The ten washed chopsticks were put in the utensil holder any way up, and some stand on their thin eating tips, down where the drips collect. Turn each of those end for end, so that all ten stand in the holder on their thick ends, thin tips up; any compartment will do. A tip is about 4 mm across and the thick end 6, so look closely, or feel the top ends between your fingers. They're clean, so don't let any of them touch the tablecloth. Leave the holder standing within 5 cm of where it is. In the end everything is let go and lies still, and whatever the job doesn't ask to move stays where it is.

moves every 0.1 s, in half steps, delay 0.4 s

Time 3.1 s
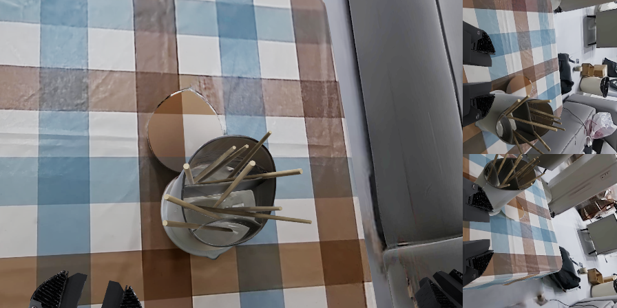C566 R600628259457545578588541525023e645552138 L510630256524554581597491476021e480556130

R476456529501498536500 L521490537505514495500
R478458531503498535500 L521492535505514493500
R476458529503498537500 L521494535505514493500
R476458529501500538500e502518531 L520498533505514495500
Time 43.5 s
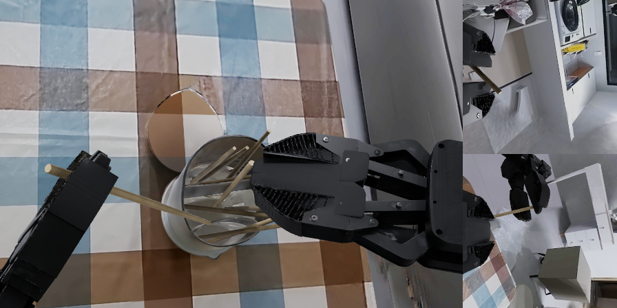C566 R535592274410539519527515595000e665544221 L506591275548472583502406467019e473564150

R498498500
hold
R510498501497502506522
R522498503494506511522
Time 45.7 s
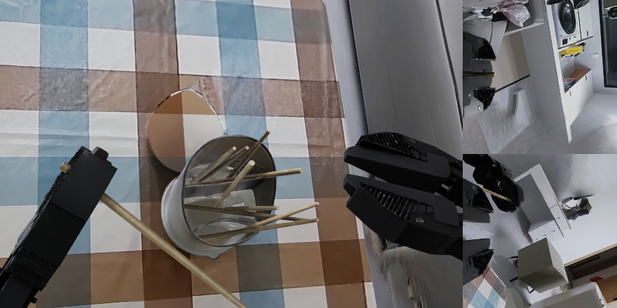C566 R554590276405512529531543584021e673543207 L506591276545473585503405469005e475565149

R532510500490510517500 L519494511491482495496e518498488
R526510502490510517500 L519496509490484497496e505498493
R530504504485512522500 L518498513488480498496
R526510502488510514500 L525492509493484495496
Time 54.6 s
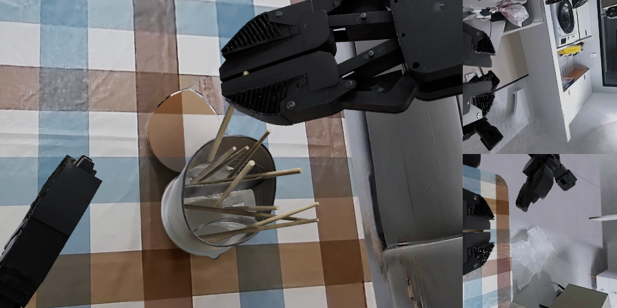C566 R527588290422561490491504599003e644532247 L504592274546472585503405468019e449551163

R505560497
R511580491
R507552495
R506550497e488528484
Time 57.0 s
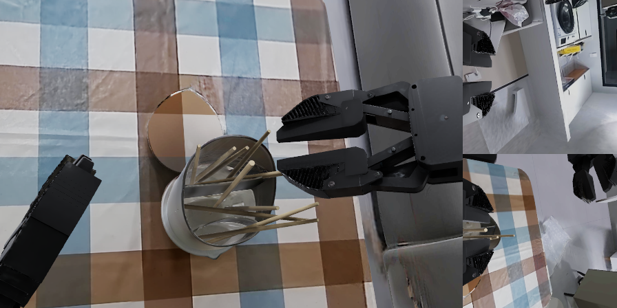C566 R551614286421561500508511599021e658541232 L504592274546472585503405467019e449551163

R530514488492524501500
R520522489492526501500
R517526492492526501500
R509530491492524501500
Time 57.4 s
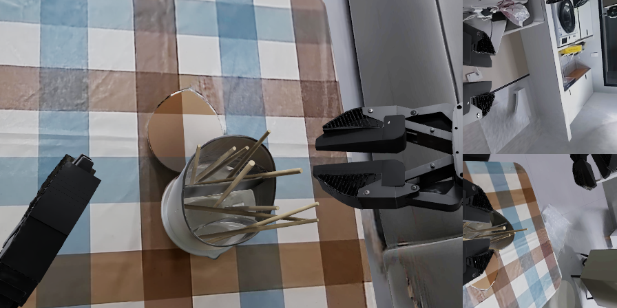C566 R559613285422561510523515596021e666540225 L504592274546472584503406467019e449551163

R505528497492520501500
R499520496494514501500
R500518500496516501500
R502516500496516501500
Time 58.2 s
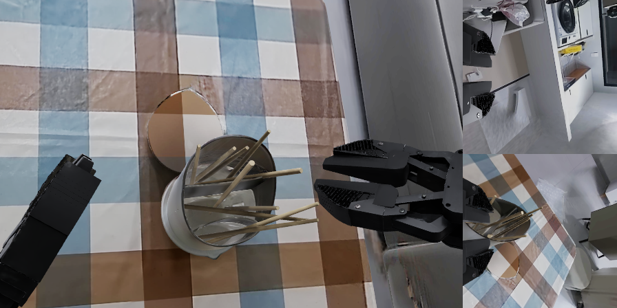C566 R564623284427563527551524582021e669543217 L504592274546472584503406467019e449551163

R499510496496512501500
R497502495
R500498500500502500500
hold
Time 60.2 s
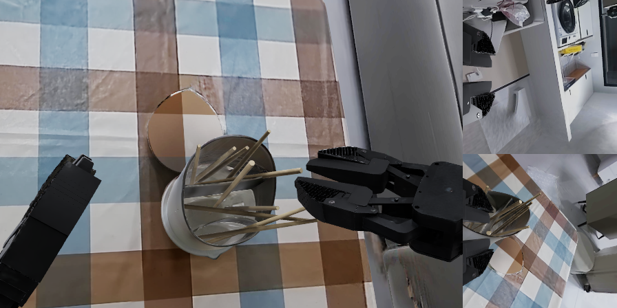C566 R561629286430563535562528573021e664549215 L504592274546472584503405467019e449551163

R505502505500502500487
R504502503
R504502503
R504504503
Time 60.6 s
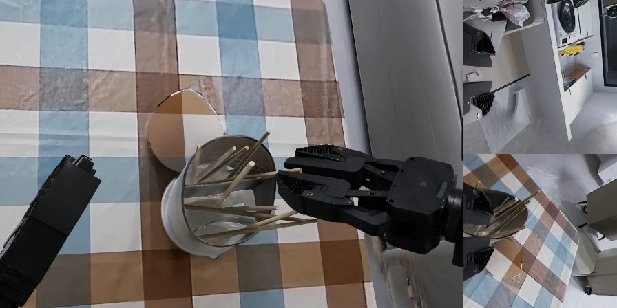C566 R558632287430563534562529573010e660552216 L504592274546472584503405467019e449551163

R514486502
R520468499
R528448500
R529436498
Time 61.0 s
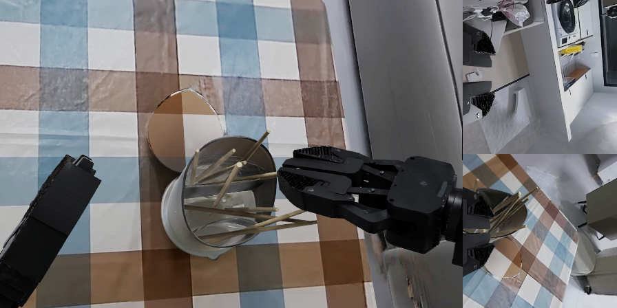C566 R558632287430563535562529573005e661551216 L504592274546472584503405467019e449551163

R532432500
R520454501
R520454501
R527444496
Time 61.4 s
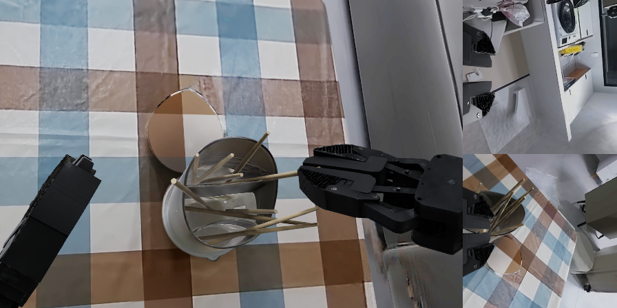C566 R562625286430563534562529572005e665547215 L504592274546472584503405467019e449551163

R534432503
R522452501
R522452501
R529444496e524468485
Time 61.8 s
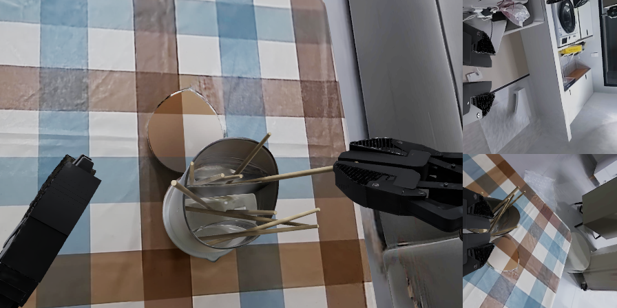C566 R567614286430563534562530572005e672541214 L504592274546472584503405467019e449551163

R534432503e527460483
R520452499
R520454499500498502496
R525442495497498504496
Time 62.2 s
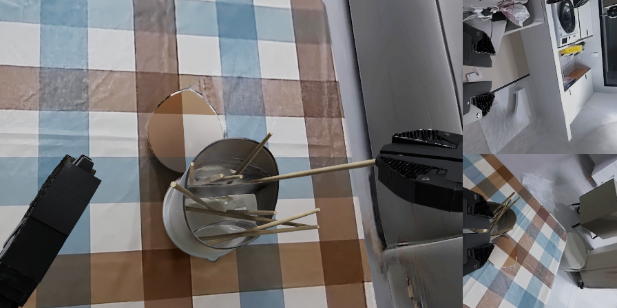C566 R573604285430563534562529572005e677533212 L504592274546472584503405467019e449551163

R528438504501500504496
R506458503498500516496
R488478500492500529496
R479502503487502535496 L502500500
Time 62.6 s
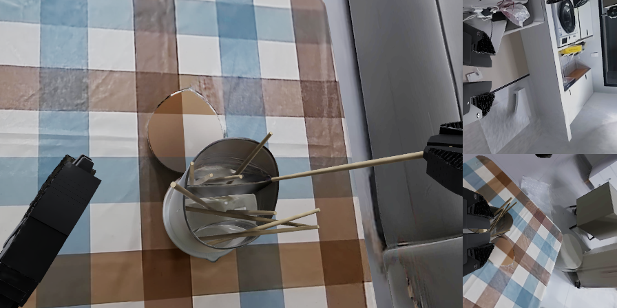C566 R578593284429562533562531572005e682526210 L504592274546472584503405467019e449551163

R475514507487504535496 L506500501
R469520504487502537496 L514500502
R471520504487502537496 L520500503
R473520506487502535496 L524498505
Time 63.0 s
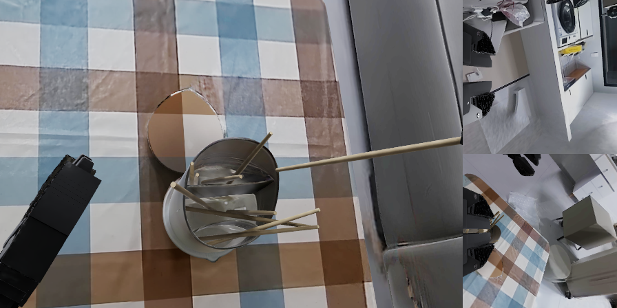C566 R578584285420551531555542572005e684523208 L504592274546472584503405467019e449551163

R475518507487502537496 L524496505
R477516507485502536496 L524496505
R483518506485502532496 L522498503
R491512505493502519496e473540492 L514498502
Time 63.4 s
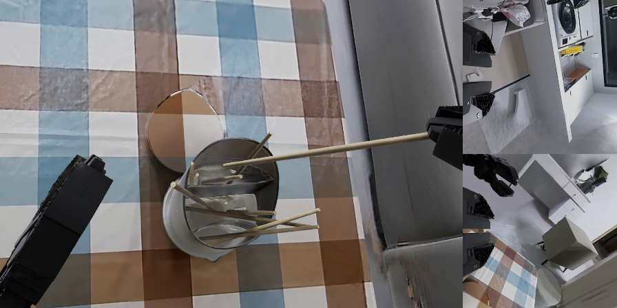C566 R570586285409530528541562567005e680533208 L506592275546473584503405468019e450552163

R493512505494502517496e473538492 L514496502
R491504507492502525496 L516496504
R493508505491502523496 L516496502
R494510503489502525496 L514498504
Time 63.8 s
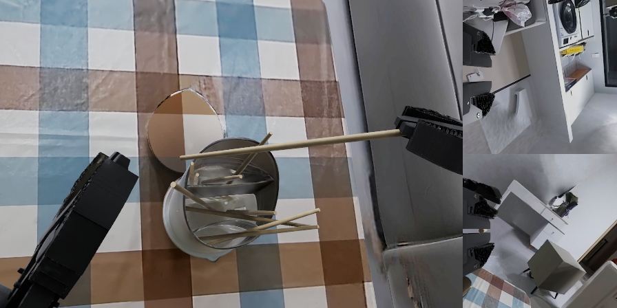C566 R565588286404508526523576561005e672544208 L510592275546472584502405468019e451554163

R491508505487502533496 L516498504
R494512501493500519496 L510498501
R499512504495502509496 L508498501
R499502506496502514496 L508498501
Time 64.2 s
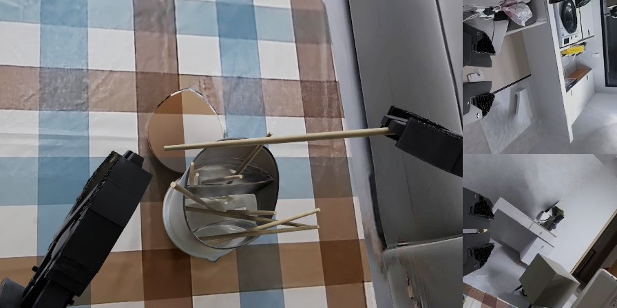C566 R563588286404494526510582557005e667551207 L512592276546472584503405468019e452555164

R496502501497500510496 L506496501
R500506502 L504496501
R503502505
hold
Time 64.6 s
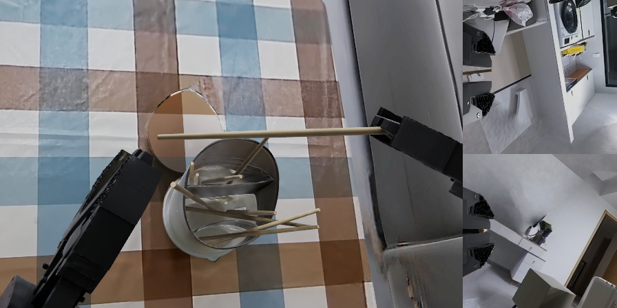C566 R562589286406481527498585552005e661555207 L514592276546472584503405468019e453556164

hold
hold
hold
hold
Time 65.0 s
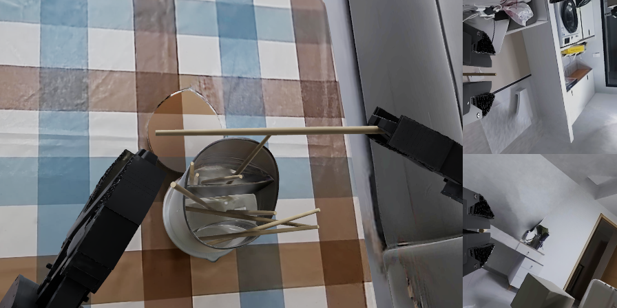C566 R561589287406479528496586551005e660557208 L514592276546472584502405468019e454556164

hold
L509500505500496500500
L519502511500492500500
L525494522
L523488536
L513484534
L511492522
L505500509500500500481
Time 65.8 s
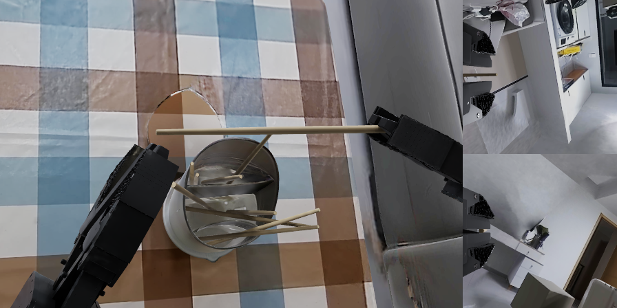C566 R561589287406479528496586551005e660557208 L517592278544473586504405468019e456558164

L502502502500500500481
L500504500500500500488
hold
hold
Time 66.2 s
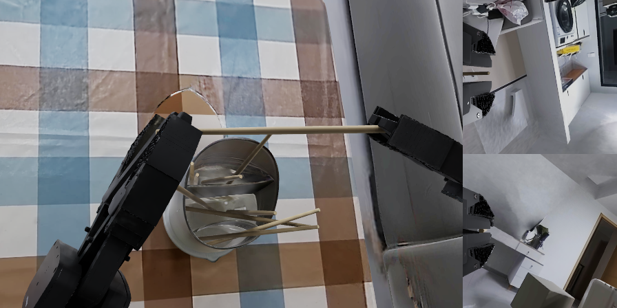C566 R561589287406479528496586551005e660557208 L520590283543472586504406467016e458560166

hold
R500500498500500500515
R502500498500500500515
R517504494500500500512
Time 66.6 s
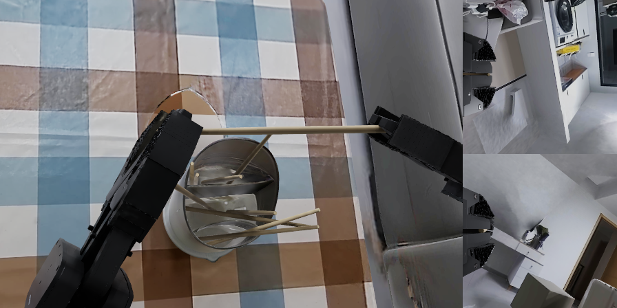C566 R561589287406479528496586551005e660557208 L520590284543472586503406467003e458560167

R532506488500500500505
R551512485 L504500499498500512498
R561512482500504502500 L507500495497500522498
R544510488497508504500 L507498493496498530498
R521506493495512505500 L514500490497498536498
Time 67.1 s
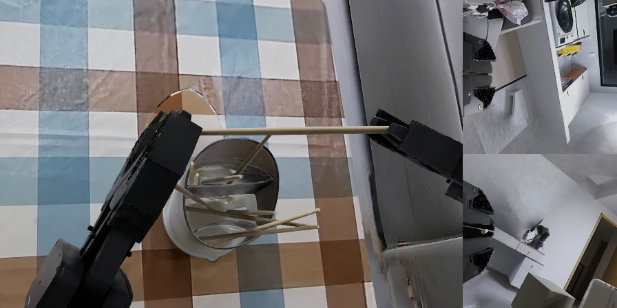C566 R564590286406479527496586551018e661556207 L520590284543472586503406467003e458560166

R507500495495514507500 L516496486497498538498
R507498495493514507500 L516498486495498538498
R507498493493514507500 L516496488497498538498
R505498493495514507500 L516496488497498538498e485484490
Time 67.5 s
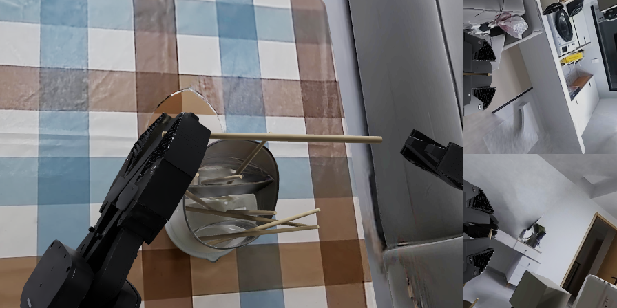C566 R573592283408478531497586550019e665554203 L522591283547482587521407470003e455557165

R505498493495516507500 L516496488497498538498e485484490
R505496495495516507500 L514496488497498538498
R505496495493514509500 L514496490497498538498
R505496495493514509500 L518496488495500538498
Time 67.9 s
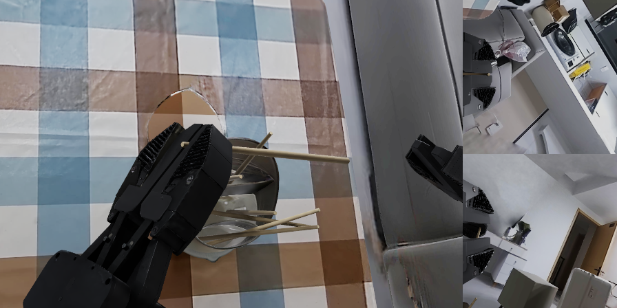C566 R575592283413476542498589546019e665555197 L525591281548499588548416473003e450553164

R505498495495516507500 L517494490495500538498
R505498495495516507500 L516492490497498538498
R505498495495514507500 L517492490499498536498
R505496495495514507500 L517492490497500536498
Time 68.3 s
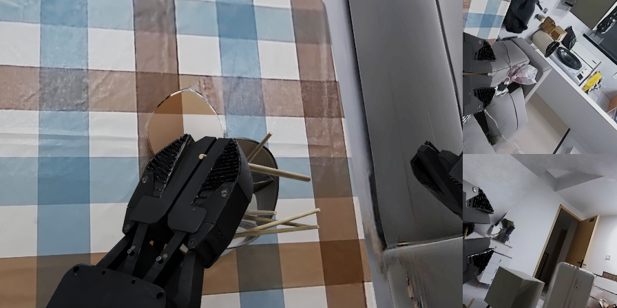C566 R577592282420473554498591542019e665556191 L528592279543518589573435478003e447550164

R505496495493516507500e487510462 L515492492497500536498
R505496495493514507500e485510464 L515490494497500534498
R505496497497510506500 L513492496499500522498
R506496499497510506500 L514488498499498522498e515518508
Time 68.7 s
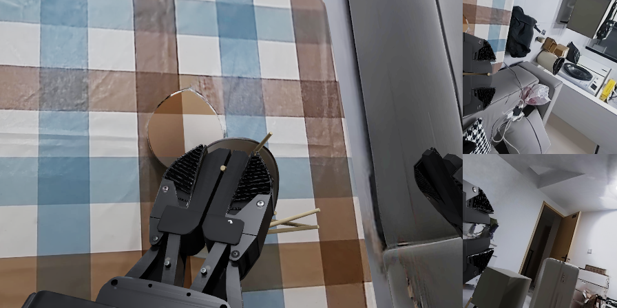C566 R578592282427472562499592539019e664558186 L530592277535530588587455481003e445548167

R506498497495512507500 L511496493498498530498e520524515
R503498496497508506500 L512488498499500520498
R503498496497508504500 L510490499500500516498
R504496499497510504500 L508494497499498520498
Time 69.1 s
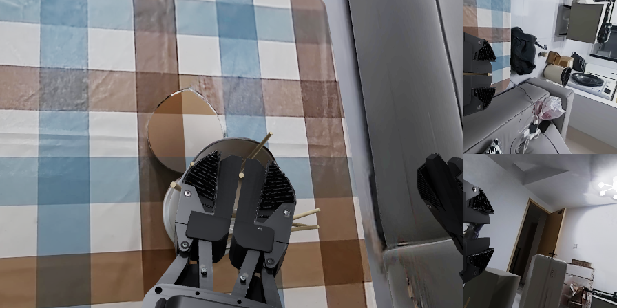C566 R579592281434472570498593536019e662559180 L532593275525542588596478483003e446550171

R501496496497506504500 L508494499500500512498
L508492501
R502496502 L502496500
hold
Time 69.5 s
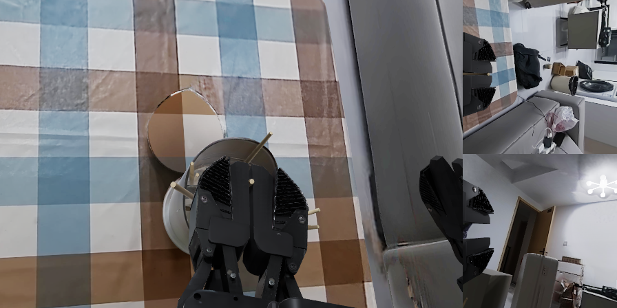C566 R580592280440472575498594533019e661560177 L533592274516546587599494484003e449553173

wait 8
L499518504498500498498
L501536508
L501562506
L506574503
L504580501
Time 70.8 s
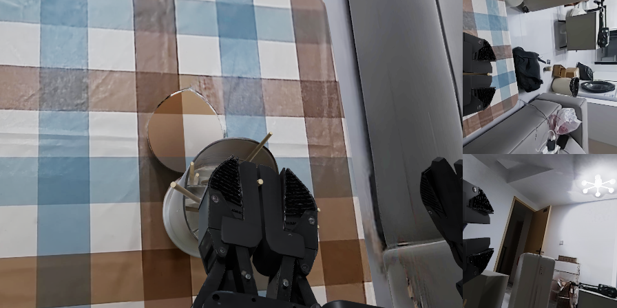C566 R580592280441472575497594533019e660560176 L535591275517545587598495483003e451554174

L502550500
L502550500
L505562505
L504580501
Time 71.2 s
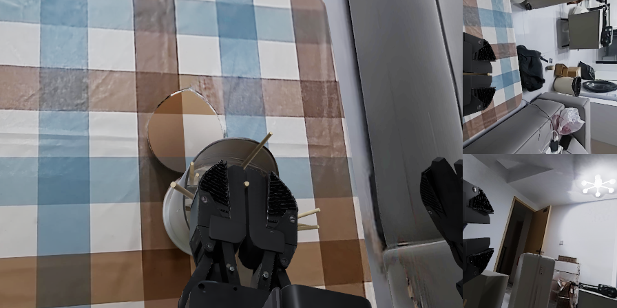C566 R580592280441472576497594533019e660560176 L536604277518545587598494483003e454558173

L504566501e532522486
L502554500e530520486
L498534502
L496520501
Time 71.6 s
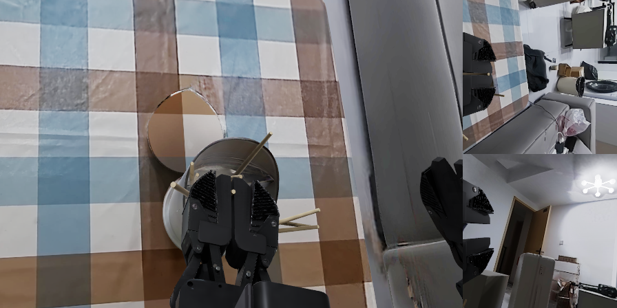C566 R580592280441472576497594533019e660560176 L536614277518545587598494483003e458560172

L498510502500498500520
L498508500498498500520
L498490488498498500517
L493472477500500500507
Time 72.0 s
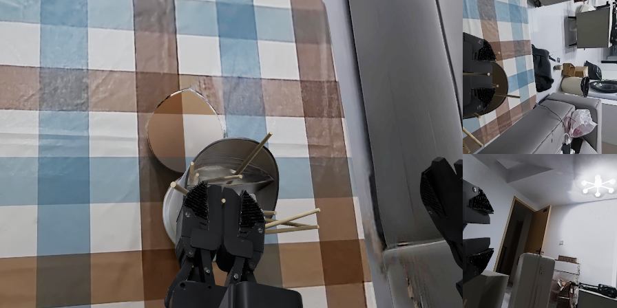C566 R580592280441472576497594533019e660560176 L537623277518546587598494483003e462563170

L482464469500506498500
L470468468498510498500
L455476476501522494500
L444484482501532492500
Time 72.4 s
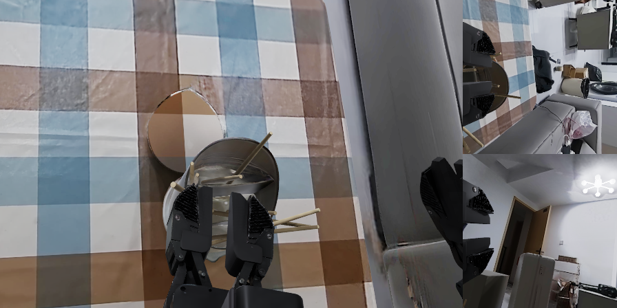C566 R580592280441472576497594533019e660560176 L537622276517546587599494484020e461562170

L435498491501534494500
L446500497501536494500
L455516504501536494500
R500498500 L462522515503534492500
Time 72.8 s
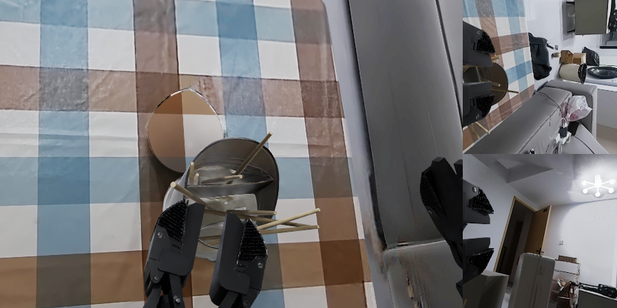C566 R580592280441472576497594533019e660560176 L532615270531544584595489471021e450553168

L471530522501534494500
L478534527501534494500
L487532533503530492500
L492530529503524494500
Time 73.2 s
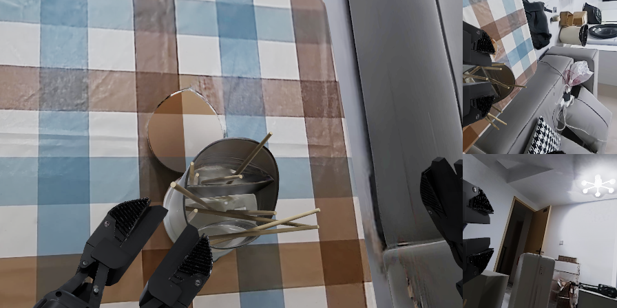C566 R580592280441472576497594533019e660560176 L524616268557541572582483445021e440542170

L499526524503520494500
L497514520503512496500
L498512516500510498500
L498512512500514498500
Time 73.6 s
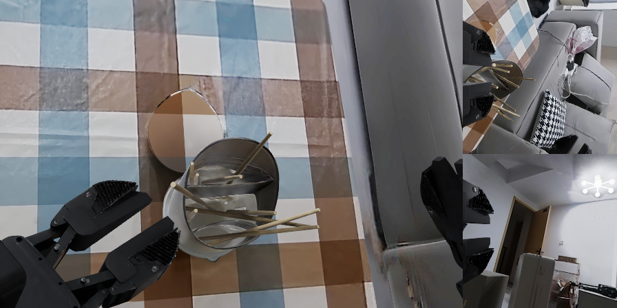C566 R580592280441472576497594533019e660560176 L521622272575536555564479426021e443546176

L498514512501514496500
L498512514501514496500
L498512512500510498500
L498508514502510498500
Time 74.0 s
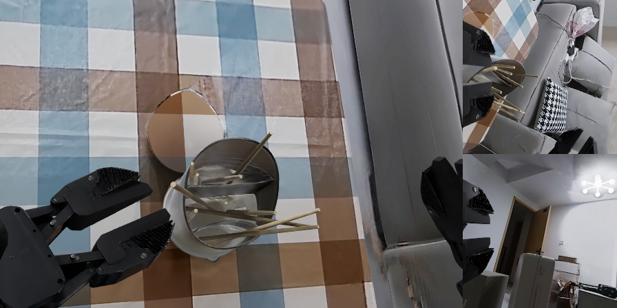C566 R580592280441472576497594533019e660560176 L521626274582534546555478419021e448551181

L499510510501512496500
L499508510500506498500
L497504508
hold
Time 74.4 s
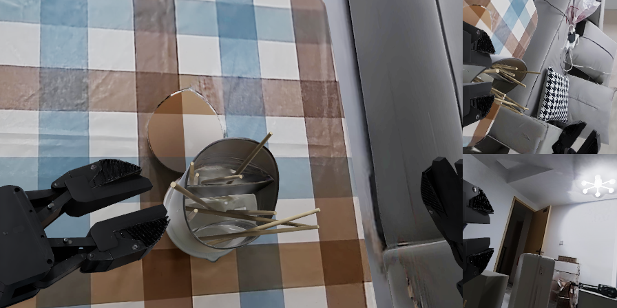C566 R580592280441472576497594533019e660560176 L522628276587531538545477414021e452555186

hold
hold
R496500499 L500500502504506503500
R492500499 L501498504505512505500
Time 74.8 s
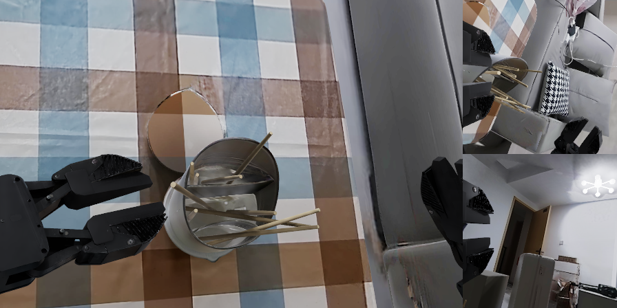C566 R580592280441472576497594533019e660560176 L521629277589530534542477412021e455556190

R484500500 L501496510509520509500
R478500499 L500496512514528514500
R476498501 L500496516516532514500
R478500501 L500496516516532514500
R478500501 L508498517512528514500
R476500501 L514502516511524512500
